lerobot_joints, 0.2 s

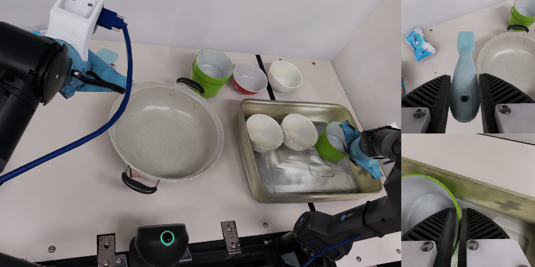R joints -43 84 -35 -46 15 74, 223 -546 59, 30 -51 -81, -93 -34 -13, 6. L joints -25 60 -69 2 60 -1, 273 174 301, 64 -26 -72, -38 -92 0, 30. Camera -107 193 734, 48 -35 -80, -18 -94 30
{"right_j1.pos": -42.6, "right_j2.pos": 84.5, "right_j3.pos": -35.2, "right_j4.pos": -46.3, "right_j5.pos": 14.8, "right_j6.pos": 73.6, "right_grip.pos": 7, "left_j1.pos": -25.3, "left_j2.pos": 59.9, "left_j3.pos": -69.4, "left_j4.pos": 2.1, "left_j5.pos": 60.5, "left_j6.pos": -1.4, "left_grip.pos": 32}

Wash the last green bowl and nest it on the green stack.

{"right_j1.pos": -43.0, "right_j2.pos": 80.6, "right_j3.pos": -38.7, "right_j4.pos": -31.0, "right_j5.pos": 20.9, "right_j6.pos": 57.3, "right_grip.pos": 0, "left_j1.pos": -25.3, "left_j2.pos": 59.9, "left_j3.pos": -69.4, "left_j4.pos": 2.1, "left_j5.pos": 60.5, "left_j6.pos": -1.4, "left_grip.pos": 0}
